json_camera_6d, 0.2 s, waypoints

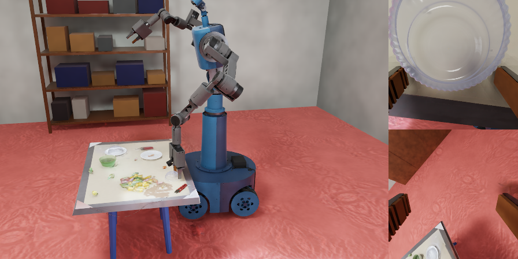R -448 -636 2483, -78 61 16, 35 21 91, 68. L -88 228 1831, 0 94 34, -35 -32 88, 68. Base. Camera 865, 0 -94 -34
{"right": {"position": [-0.448, -0.636, 2.483], "rotation": [-0.521, -0.764, 0.380, 0.353, 0.212, 0.911], "gripper": 0.068}, "left": {"position": [-0.088, 0.228, 1.831], "rotation": [-0.936, 0.124, -0.328, -0.351, -0.321, 0.879], "gripper": 0.068}, "base": [0.000, 0.000, 0.000]}

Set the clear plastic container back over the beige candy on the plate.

{"right": {"position": [-0.448, -0.637, 2.483], "rotation": [-0.521, -0.764, 0.380, 0.353, 0.213, 0.911], "gripper": 0.068}, "left": {"position": [-0.093, 0.229, 1.829], "rotation": [-0.936, 0.124, -0.329, -0.352, -0.321, 0.879], "gripper": 0.067}, "base": [0.000, 0.000, 0.000]}
